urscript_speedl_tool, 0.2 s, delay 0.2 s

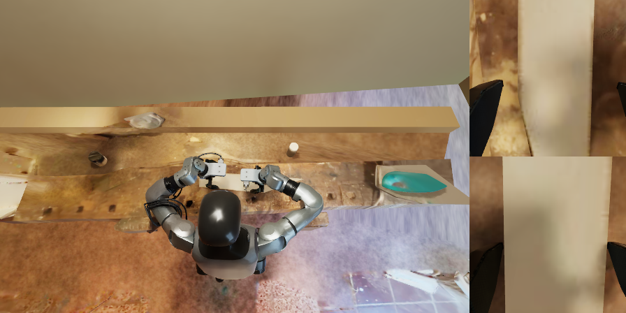R 65 1033 287, -38 92 3, 9 0 100, 75. L -78 991 295, 50 86 -5, -10 0 -100, 81. Camera 1045, -1 93 37, 100 1 0

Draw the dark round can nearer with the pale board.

speedl(in_tool([0.008, 0.005, -0.028, 0.00, 0.00, 0.00]), a=5) # right
rq_move(82) # right
speedl(in_tool([0.000, 0.000, 0.000, 0.00, 0.00, 0.00]), a=5) # left
rq_move(1) # left
